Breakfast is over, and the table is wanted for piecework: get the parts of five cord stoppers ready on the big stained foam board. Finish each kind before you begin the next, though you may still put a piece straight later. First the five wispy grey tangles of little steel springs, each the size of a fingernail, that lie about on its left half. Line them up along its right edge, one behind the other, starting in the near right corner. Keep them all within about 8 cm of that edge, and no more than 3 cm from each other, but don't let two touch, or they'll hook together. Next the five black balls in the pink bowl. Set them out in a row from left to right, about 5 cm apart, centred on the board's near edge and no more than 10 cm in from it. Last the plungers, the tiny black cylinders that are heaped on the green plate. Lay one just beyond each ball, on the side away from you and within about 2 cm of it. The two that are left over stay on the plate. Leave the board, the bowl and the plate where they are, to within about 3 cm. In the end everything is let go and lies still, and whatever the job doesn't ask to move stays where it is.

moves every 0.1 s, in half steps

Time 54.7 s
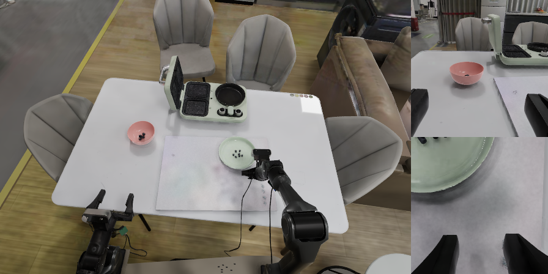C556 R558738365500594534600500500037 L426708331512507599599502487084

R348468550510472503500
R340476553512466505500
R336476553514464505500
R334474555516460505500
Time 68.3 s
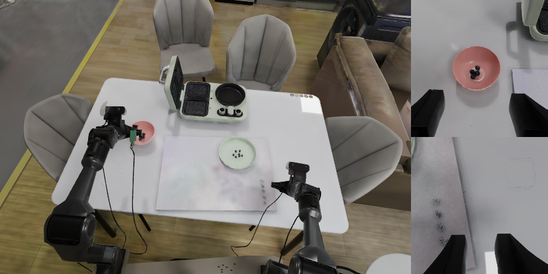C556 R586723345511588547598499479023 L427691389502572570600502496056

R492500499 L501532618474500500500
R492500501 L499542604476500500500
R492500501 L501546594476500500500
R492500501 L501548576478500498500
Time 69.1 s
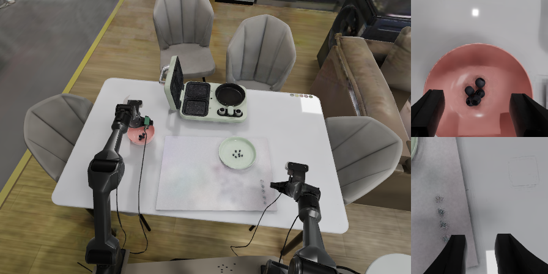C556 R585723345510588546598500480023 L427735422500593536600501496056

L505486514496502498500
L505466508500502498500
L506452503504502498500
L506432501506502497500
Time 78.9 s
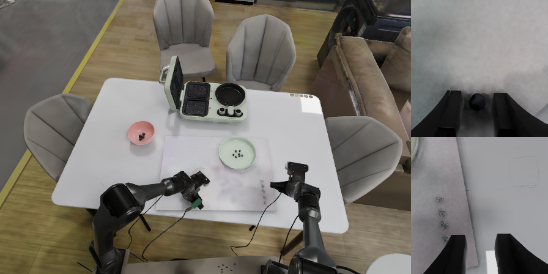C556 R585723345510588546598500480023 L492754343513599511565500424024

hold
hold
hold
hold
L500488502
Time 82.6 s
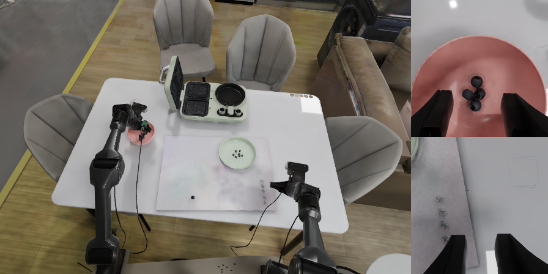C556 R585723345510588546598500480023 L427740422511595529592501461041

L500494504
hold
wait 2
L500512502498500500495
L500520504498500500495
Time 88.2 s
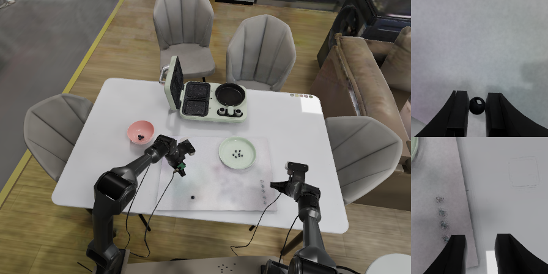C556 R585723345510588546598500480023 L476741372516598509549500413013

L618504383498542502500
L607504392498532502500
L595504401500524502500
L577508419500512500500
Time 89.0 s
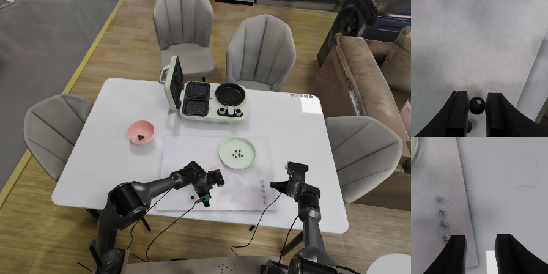C556 R585723345510588546598500480023 L505745343518598505527500404013

L511558491
L504550498
L502538502
L502522502
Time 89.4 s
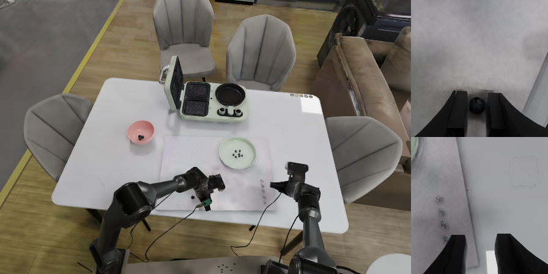C556 R585723345510588546598500480023 L506752342517598505528500404013

L502512502
L500508500
L500508500
L500508500
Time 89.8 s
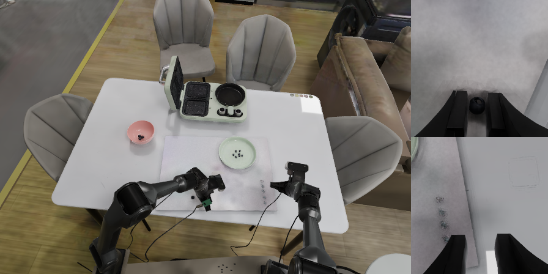C556 R585723345510588546598500480023 L506753342517598505528500404013

L500506500
L500504500
hold
hold
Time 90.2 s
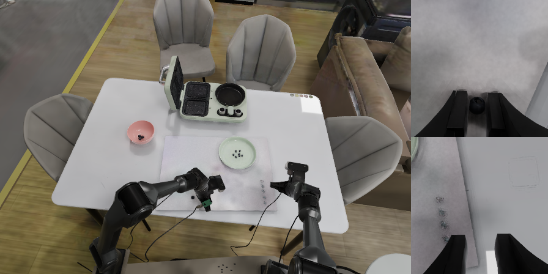C556 R585723345510588546598500480023 L506754342517599504528500404013

L500498502500500500514
L500498502500500500510
hold
hold
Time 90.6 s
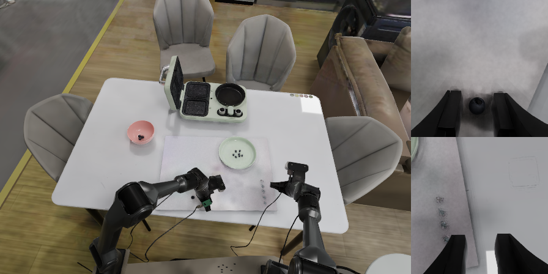C556 R585723345510588546598500480023 L506754342517598505528500404024

hold
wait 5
L500488500
L500478500
L493456507500500500518
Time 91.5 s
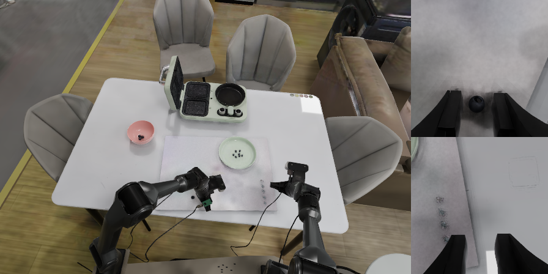C556 R585723345510588546598500480023 L506753342516599504527499404028

L485438513500500500518
L459434540504490498509
L437440562506480497500
L406458591508456499500
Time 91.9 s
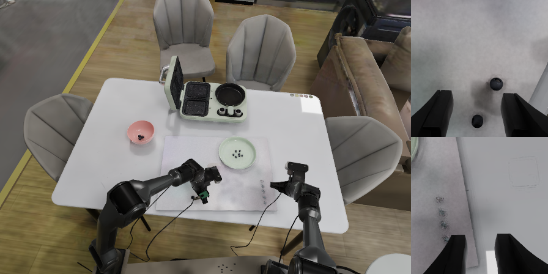C556 R585723345510588546598500480023 L500744349516599506534500406041

L385472609508436499500
L372478616510416499500
L370478616512404499500
L378476614516398497500
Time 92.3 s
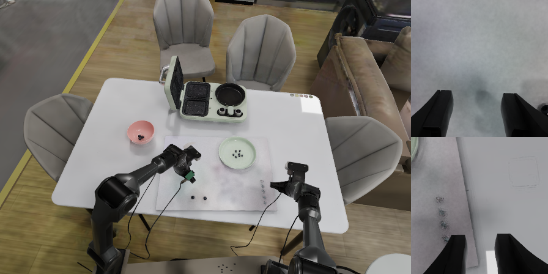C556 R585723345510588546598500480023 L480741367509598516572505431041

L384472611518394496500
L390468612520394496500
L390468612520394498500
L383474609516396499500
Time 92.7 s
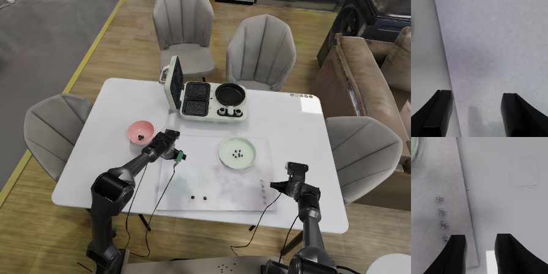C556 R585723345510588546598500480023 L463736385497596528598508484041

L379474607514396501500
L372474612514398501500
L366474615514400503500
L371480606518416500500
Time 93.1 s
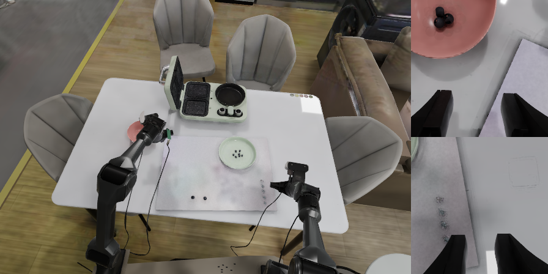C556 R585723345510588546598500480023 L445734404481594528592506540041

L378482595522430502500
L397490580520454502500
L412492570518472504500
L432500550511488507500
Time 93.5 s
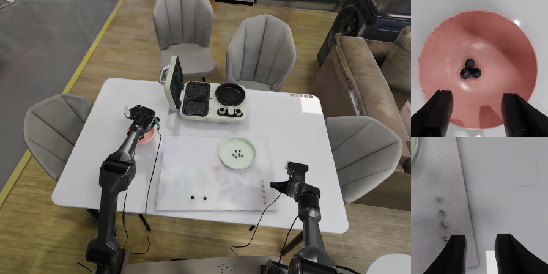C556 R585723345510588546598500480023 L430737417475592529578501563041

L449504539507496507500
L466504523503500508500
L475500512503502508500
L483488508503502508500
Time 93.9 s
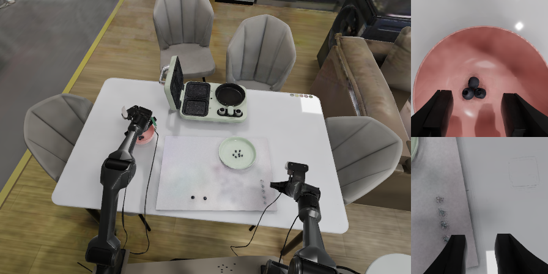C556 R585723345510588546598500480023 L426742420474593527576502565041

L487478507505502506500
L487474507507502505500
L486472505507502505500
L488470505507502505500
L488470505507502505500
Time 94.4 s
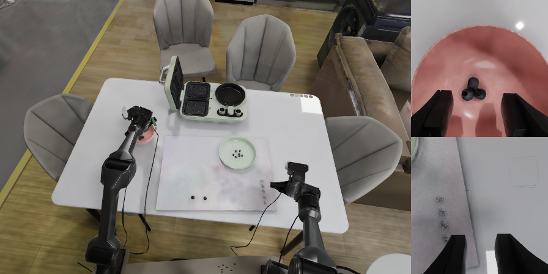C556 R585723345510588546598500480023 L426743420474593527576503565041

L490472505507502505500
L492476503505502506500
L494484503
L498494502
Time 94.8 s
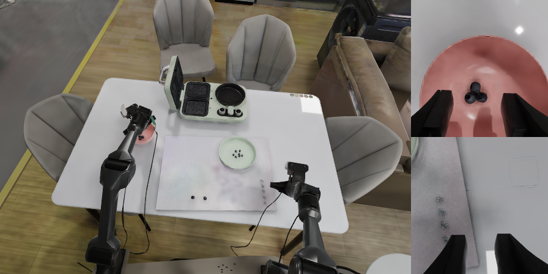C556 R585723345510588546598500480023 L425739420472591529577503564041

hold
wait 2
L498510502500500500495
L496520502498500500495
L494542505496500498494
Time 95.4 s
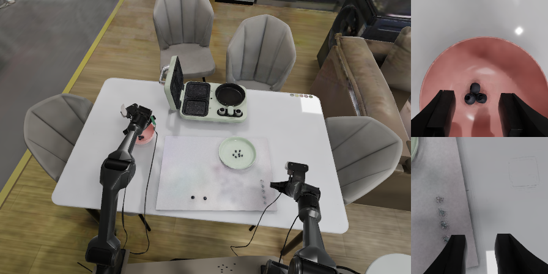C556 R585723345510588546598500480023 L425739421472591530577503564036

L492564505492500499494
L490574505490498499494
L490572505490498499495
L493554509
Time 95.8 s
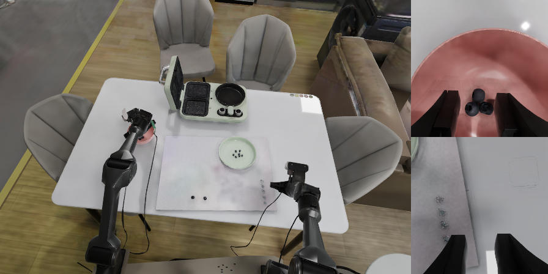C556 R585723345510588546598500480023 L423749421471592525577507564028

L495538509
L497528508
L497524508
L499520506
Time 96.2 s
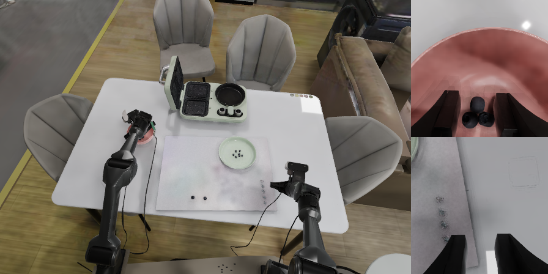C556 R585723345510588546598500480023 L422753422471592525577507564028

L500514504
L500514500
L500514500
L500514500500500498495
L500514498498500498495
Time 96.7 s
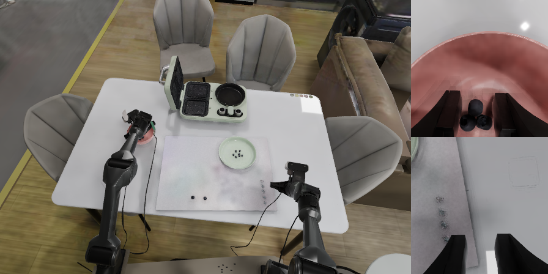C556 R585723345510588546598500480023 L422753423471592526577506563026

L500512498498498498494
L500510496498498498494
L502510496498498498494
L500510496498500500494
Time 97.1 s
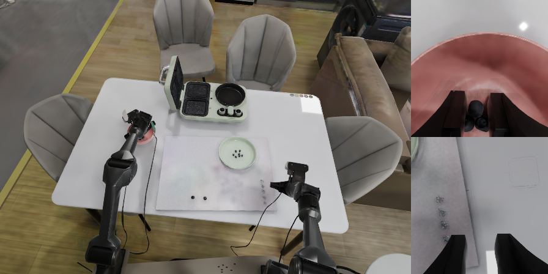C556 R585723345510588546598500480023 L423753423472592527577505563016

L498508496498500500494
L498508496498500500494
L497508494496500500495
L497508494496500500495
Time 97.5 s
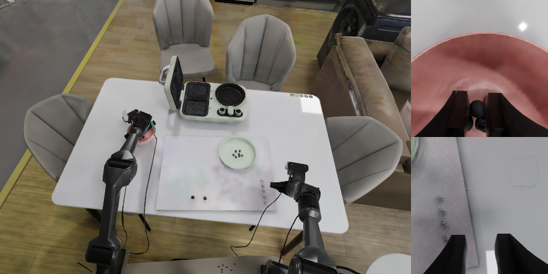C556 R585723345510588546598500480023 L423753423472592527577505563013

L497506494498498500495
L497506494498498500507
L498506496
L498506496
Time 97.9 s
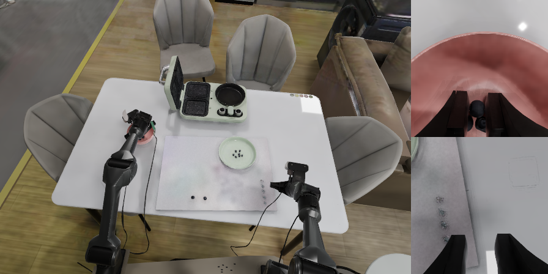C556 R585723345510588546598500480023 L423753423472592527577505563013

L498506496
L498506496
L500506496
L500504496
L498504496
L500492496
L500480496
L500448496502500502500
L500414496508500501500
L511394491512502499500
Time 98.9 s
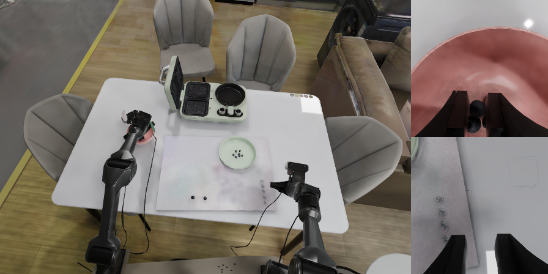C556 R585723345510588546598500480023 L422751420471593523576508565013

L527376491518504498500
L554392479514512499500
L575416463508518497500
L609448440498532498500
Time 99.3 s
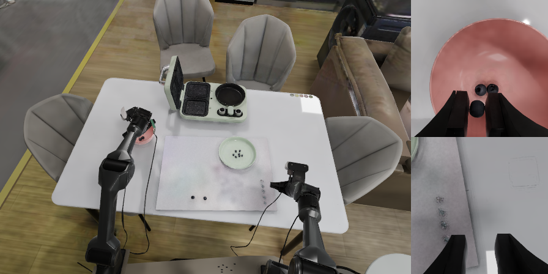C556 R585723345510588546598500480023 L425741416472593525578507563013

L630466426494540497500
L647474418495552494500
L655478414497558492500
L657480411499564492500
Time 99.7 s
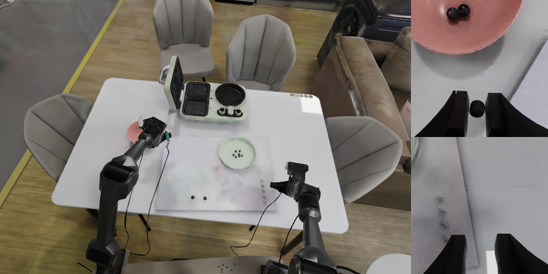C556 R585723345510588546598500480023 L447741398479595521591511539013

L655482412501566490500
L654484410499568488500
L656488407499568488500
L658490405497568488500
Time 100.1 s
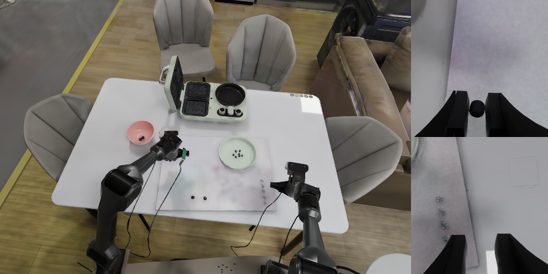C556 R585723345510588546598500480023 L468741381490597521599509504013

L658490403497568488500
L658490401495564486500
L658492399495560486500
L654490400497554486500
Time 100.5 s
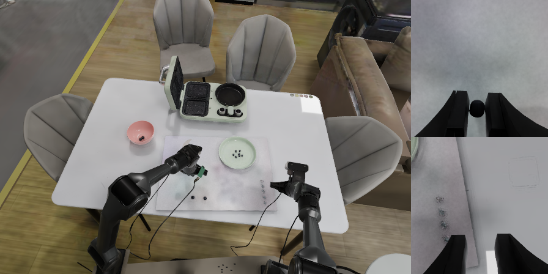C556 R585723345510588546598500480023 L487743367498598518596506473013

L652490400497548486500
L640492411497536488500
L627496418497526490500
L604506432497514492500
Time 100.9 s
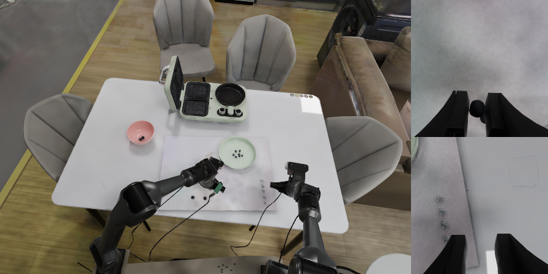C556 R585723345510588546598500480023 L509744351505599515587503451013

L587512444499506492500
L565520462499500492500
L552524475501500492500
L541518488501500490500
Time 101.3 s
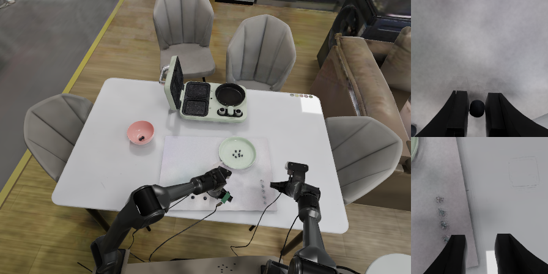C556 R585723345510588546598500480023 L515750344504599513587503450013

L536512495503500490500
L530500495503502490500
L526494496503502492500
L526490494503502492500
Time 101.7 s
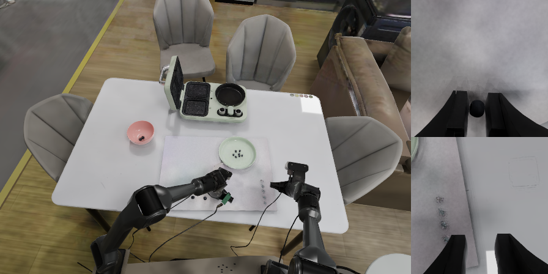C556 R585723345510588546598500480023 L516752345505599514587502451013

L526490494501502492500
L526490494501502492500
L524490494501502492500
L522490496501502492500
L518490498501502494500
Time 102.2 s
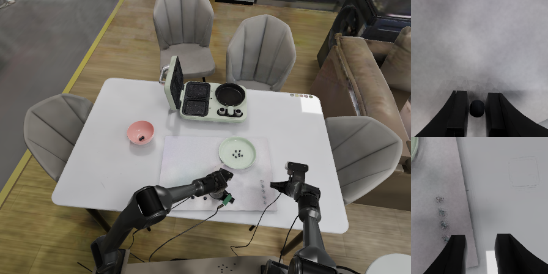C556 R585723345510588546598500480023 L517752344507599514587501450013

L512490501
L508492499
L504496500
hold
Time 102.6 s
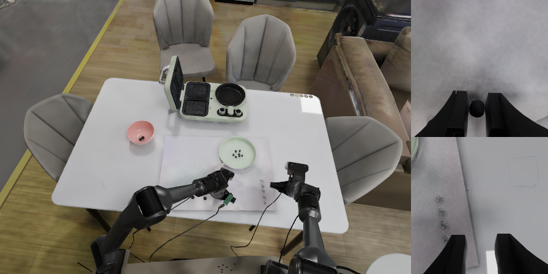C556 R585723345510588546598500480023 L519751344508599515587500450013

hold
L500506500
L500512500
L500516500
L498520500
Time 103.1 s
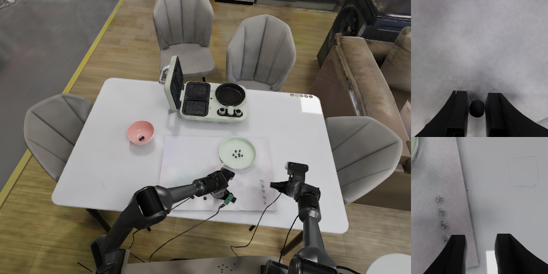C556 R585723345510588546598500480023 L519751344509598515587499450013

L496516498
L494514497
L492512497
L492510497
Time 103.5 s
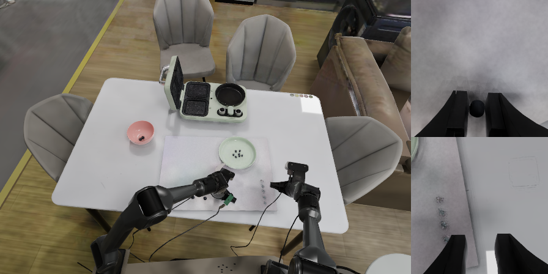C556 R585723345510588546598500480023 L520752344510598515587499450013

L494510497
L494508497
L494508497
L496506498
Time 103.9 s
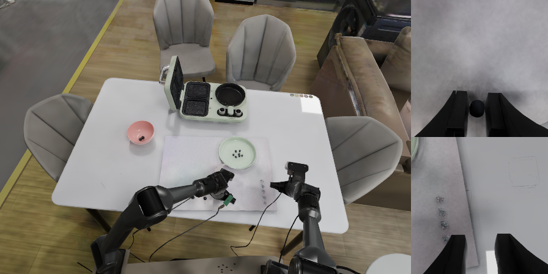C556 R585723345510588546598500480023 L519753344509599515587500450013

L498504500
hold
L500500500500500500514
L500498500500500500510
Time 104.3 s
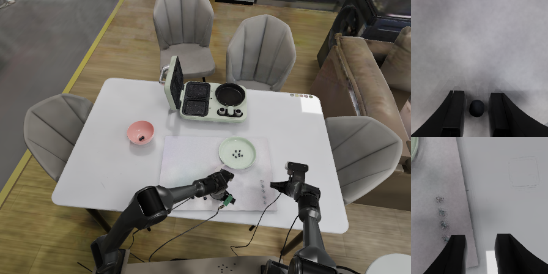C556 R585723345510588546598500480023 L519753344509599514587500450021

hold
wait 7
L500488500
L500474500
L489454507500500500518
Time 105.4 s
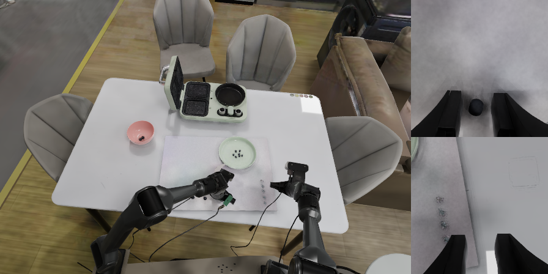C556 R585723345510588546598500480023 L519753344508599514587500450028

L481434516502500500518
L453432540502498498509
L427442563
L392460590504496498500
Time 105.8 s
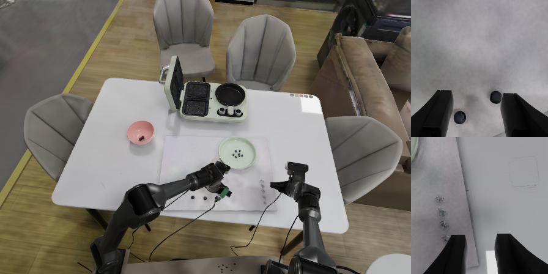C556 R585723345510588546598500480023 L512744350509598515587500450041

L369476602504496498500
L361482609504494496500
L364482613505494493500
L366480613505494491500
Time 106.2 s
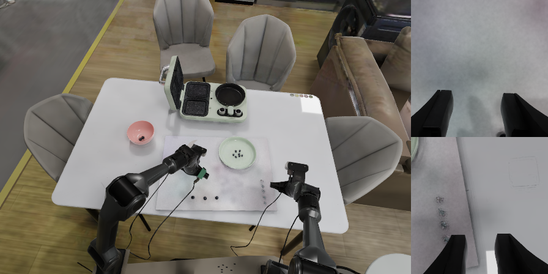C556 R585723345510588546598500480023 L492741365509598516588499453041

L365478611505496491500
L365474611507496491500
L365470611507496491500
L368466612507494491500
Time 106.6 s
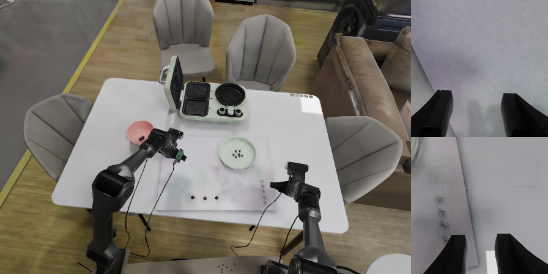C556 R585723345510588546598500480023 L466737385513597519590497456041

L367470610505494493500
L367480606503494494500
L369482604503496494500
L380486597505496491500
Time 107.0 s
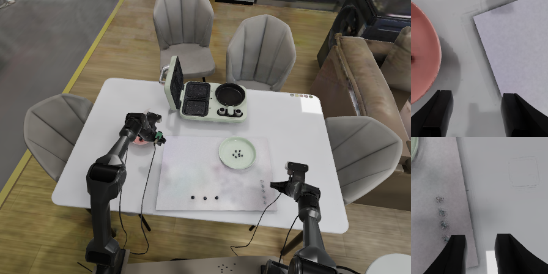C556 R585723345510588546598500480023 L444734403514597522591496460041

L392488588507498493500
L412494572509500493500
L427500563510500495500
L452508547507500493500
